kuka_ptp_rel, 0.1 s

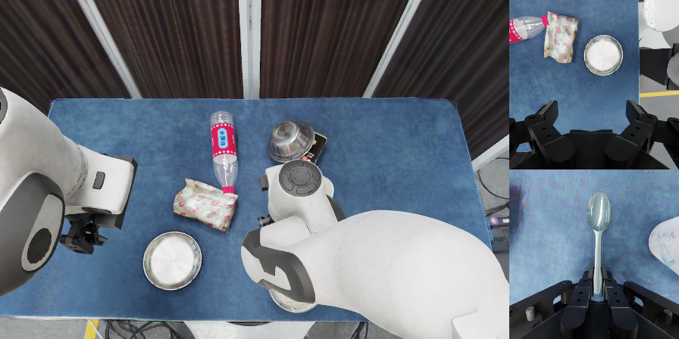R joints 21 17 4 -144 -3 162 -37, 420 -50 24, 1 1 -100, 33 -94 0, 8. L joints 1 -41 -1 -153 1 114 46, 337 257 310, 2 3 -100, -100 2 -2, 85. Camera 207 -3 886, 37 4 -93, 11 -99 0

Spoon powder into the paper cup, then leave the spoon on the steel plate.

R: PTP_REL {A1 0.05, A2 -1.72, A3 0.22, A4 -0.04, A5 0.91, A6 -2.37, A7 0.27}
R: GRIP(8.1)
